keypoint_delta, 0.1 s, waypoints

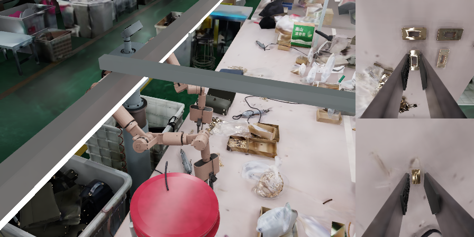R 168 1253 1169, 13 98 -16, -79 0 -62, 23. L 151 1263 1701, -1 100 -1, -95 -1 31, 17. Camera 1286, 0 56 83, 100 0 0

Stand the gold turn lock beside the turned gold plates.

R502503498495501499502502505 L501502501505500497493500500
